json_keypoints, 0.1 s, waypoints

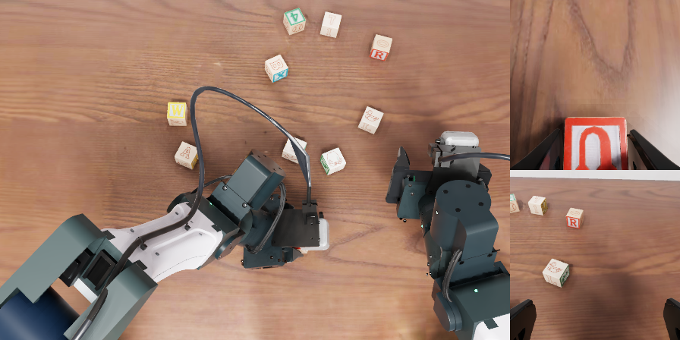R 302 -223 144, 89 -8 -44, -6 -100 5, 79. L 208 -43 20, -1 -63 -77, -100 2 0, 39. Camera 26 37 894, 32 -2 -95, 0 -100 2
{"right": {"points": [195.1, -213.9, 196.9, 305.6, -174.0, 141.6, 299.4, -272.9, 146.7]}, "left": {"points": [209.2, 33.0, 113.0, 178.3, -42.4, 20.2, 236.9, -43.4, 20.1]}}

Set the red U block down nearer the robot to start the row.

{"right": {"points": [233.0, -194.3, 208.5, 336.1, -145.7, 147.9, 339.9, -240.5, 152.7]}, "left": {"points": [208.1, 31.4, 109.4, 165.0, -43.2, 16.8, 245.1, -44.5, 15.2]}}
